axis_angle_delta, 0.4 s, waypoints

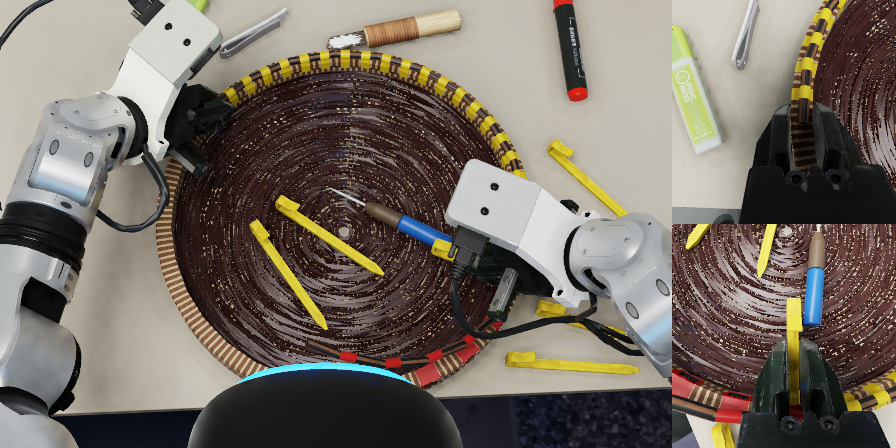R 281 -104 48, 25 60 -76, 93 -38 0, 7. L 426 113 47, 55 -50 -67, -67 -74 1, 14. Camera -2 0 864, 36 1 -93, 1 -100 -1

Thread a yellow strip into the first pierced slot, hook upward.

right position: 0.0 -0.1 0.0; rotation: 0.05 0.61 -0.79 0.3; gripper: 0.0
left gripper: 0.0
